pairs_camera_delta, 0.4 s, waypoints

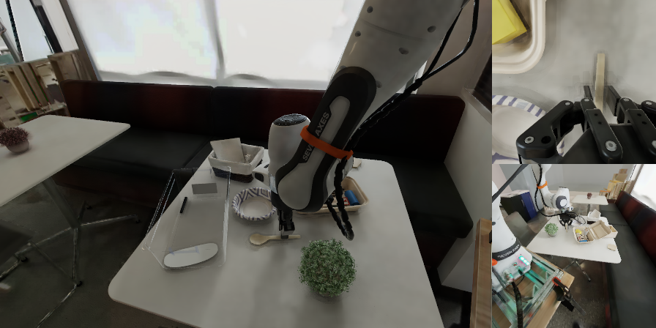R 107 191 700, 5 82 56, 5 56 -83, 26. Camera 580, -6 -83 -56

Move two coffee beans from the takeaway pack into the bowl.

position x=+46 y=-91 z=-13 rotation rx=+0.1 ry=+9.6 rz=+5.5 grip=+1
